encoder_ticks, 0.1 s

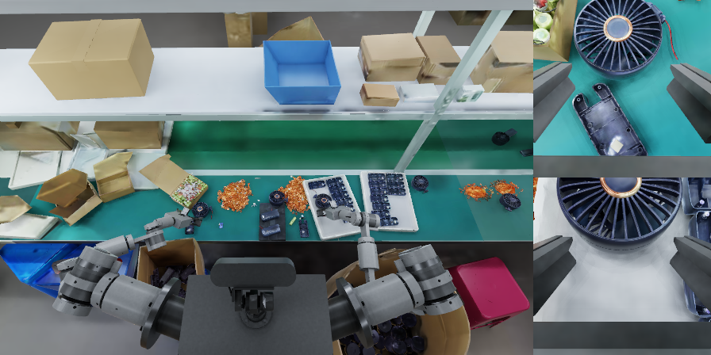R joints 105 -93 -67 -80 12 61 -21, 544 -334 40, 55 15 -82, 26 -97 -1, 74. L joints 76 59 -42 -93 -10 46 -47, 499 351 59, 51 -25 -82, -45 -89 0, 73. Camera -162 -30 1439, 54 1 -84, 0 -100 -1
3242,990,1283,1139,2189,2738,1808,74,2911,2715,1574,988,1930,2568,1518,73

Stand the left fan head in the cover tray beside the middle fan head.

3228,988,1283,1093,2189,2768,1813,74,2911,2715,1574,988,1930,2568,1518,74
